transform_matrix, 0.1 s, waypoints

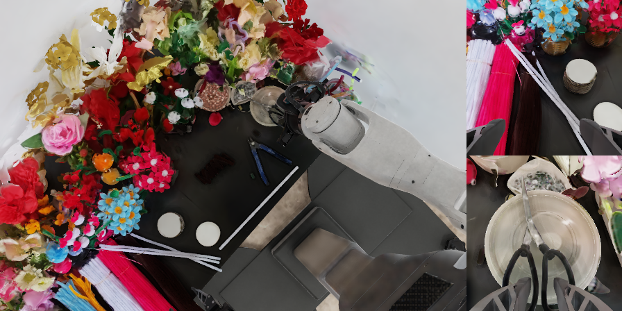R 335 -183 65, 40 4 -92, 11 -99 0, 21. L 223 283 164, 70 -7 -72, -9 -100 0, 61. Camera 305 36 1269, 5 -5 -100, -75 -67 0
right matrix: 0.910 0.112 0.399 0.335 0.103 -0.994 0.043 -0.183 0.402 0.002 -0.916 0.065; gripper: 0.021
left matrix: 0.713 -0.094 0.695 0.223 -0.068 -0.996 -0.066 0.283 0.698 0.000 -0.716 0.164; gripper: 0.061

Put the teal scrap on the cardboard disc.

right matrix: 0.912 0.104 0.397 0.332 0.094 -0.995 0.044 -0.183 0.400 -0.002 -0.917 0.074; gripper: 0.013
left matrix: 0.714 -0.094 0.694 0.223 -0.067 -0.996 -0.066 0.284 0.697 0.001 -0.717 0.164; gripper: 0.062
